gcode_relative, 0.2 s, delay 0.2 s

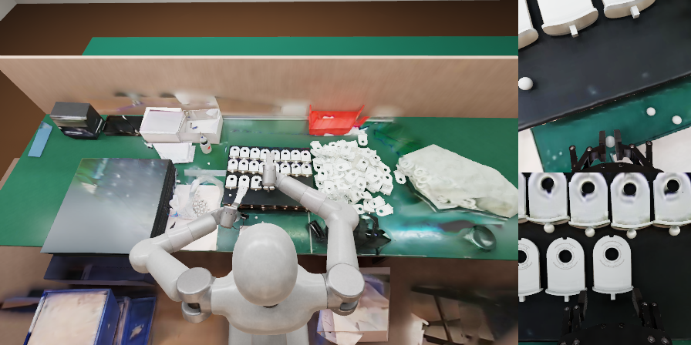R 551 -22 138, 32 0 -95, -5 -100 -2, 59. L 420 125 66, 40 -14 -91, -33 -94 0, 11. Camera -81 14 1349, 51 1 -86, -3 -100 -2

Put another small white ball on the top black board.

T1 G91 G1 X-54.9 Y10.2 Z-19.6 A1.0 B-1.5 C3.9 S23.8
T2 G91 G1 X6.0 Y36.6 Z30.8 A-0.8 B-1.6 C0.0 S0.0
